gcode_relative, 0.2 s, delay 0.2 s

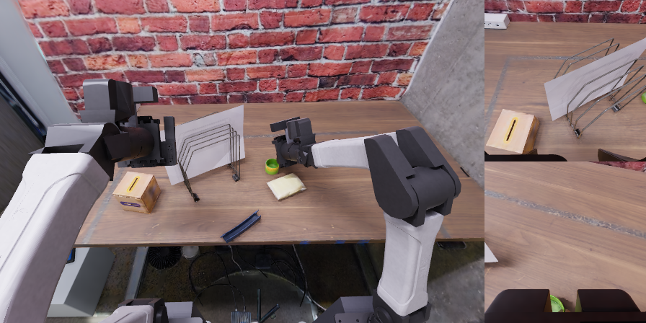R 492 -83 42, 74 29 -61, 36 -93 0, 2. L 308 247 251, 78 -1 -63, 0 -100 2, 73. Camera -73 53 630, 70 -1 -72, -2 -100 -1

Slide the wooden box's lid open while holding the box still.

T1 G91 G1 X0.0 Y0.0 Z0.0 A0.0 B0.0 C0.0 S24.3
T2 G91 G1 X8.0 Y16.0 Z-15.0 A0.7 B0.8 C-0.9 S55.3
